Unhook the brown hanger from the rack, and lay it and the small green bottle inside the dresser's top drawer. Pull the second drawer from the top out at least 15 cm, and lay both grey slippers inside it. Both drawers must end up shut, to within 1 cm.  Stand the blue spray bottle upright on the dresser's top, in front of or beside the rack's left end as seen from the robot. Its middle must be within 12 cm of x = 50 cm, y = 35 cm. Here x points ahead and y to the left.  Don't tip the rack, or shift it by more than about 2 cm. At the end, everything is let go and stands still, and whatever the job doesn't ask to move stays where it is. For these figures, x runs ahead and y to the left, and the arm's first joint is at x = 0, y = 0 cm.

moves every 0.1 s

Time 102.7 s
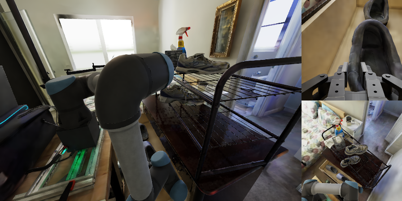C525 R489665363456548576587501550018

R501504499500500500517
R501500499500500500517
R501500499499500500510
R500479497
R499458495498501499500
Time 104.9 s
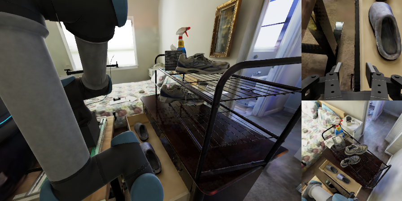C525 R477636319480581555594500534035

R466560431489504496500
R473543452493503497500
R486520478497501498500
R497505494
hold
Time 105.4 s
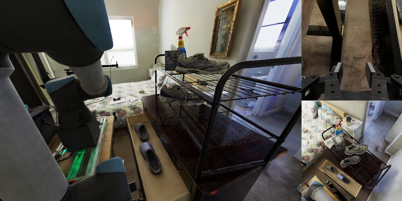C525 R469649304484586548595500531035

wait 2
R505504502500502501500
R510506504501504501500
R514508505502506501500
R515507505503506500500
R510505504502504500500
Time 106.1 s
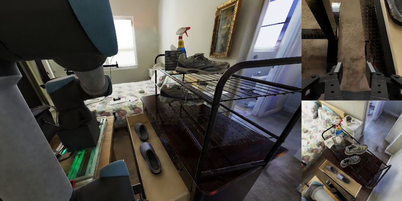C525 R473652305487585551597500525035

R511503505502504500500
R512501505503506500500
R517501507504508500500
R517500507504508499500
R517501506503508499500
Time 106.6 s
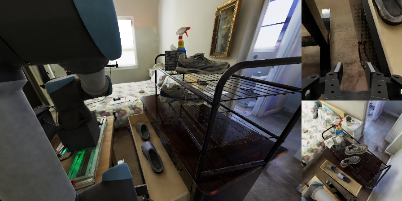C525 R479652308493582556599499515035

R516501506503508499500
R517501506503508499500
R517500506503508499500
R518500506503508499500
R517501506504508499500
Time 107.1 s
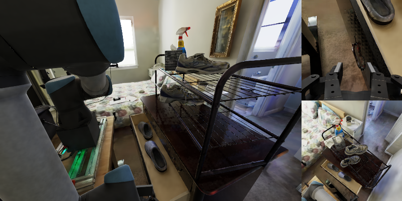C525 R486652310500580560600497503035

R518501506504508499500
R517501505503508499500
R517500505503508499500
R517500505503508499500
R518500506504508499500
